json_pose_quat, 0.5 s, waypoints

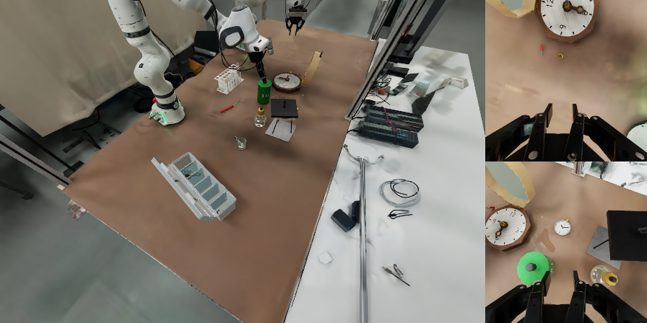R 456 -182 229, 32 19 -93, 50 -87 0, 43. L 404 420 230, 0 -1 -100, -93 -36 0, 38. Camera 852 -1125 857, -29 49 -82, 88 48 -2
{"right": {"position": [0.456, -0.182, 0.229], "rotation": [0.051, -0.949, -0.254, -0.181], "gripper": 0.043}, "left": {"position": [0.404, 0.420, 0.230], "rotation": [0.002, 0.825, -0.566, 0.003], "gripper": 0.038}}

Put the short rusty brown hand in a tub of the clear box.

{"right": {"position": [0.479, 0.018, 0.180], "rotation": [0.048, -0.925, -0.135, -0.351], "gripper": 0.042}}
